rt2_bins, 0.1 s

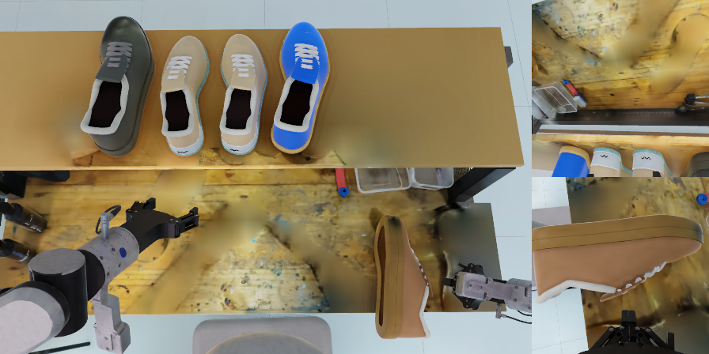R 244 -396 90, 23 53 -82, 97 -19 15, 0. L 338 142 365, 55 -32 -77, 27 94 -20, 69. Camera 151 -7 1118, 31 -1 -95, -1 -100 0

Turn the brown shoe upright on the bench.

0 128 128 124 128 128 128 255 128 128 128 128 128 128 0
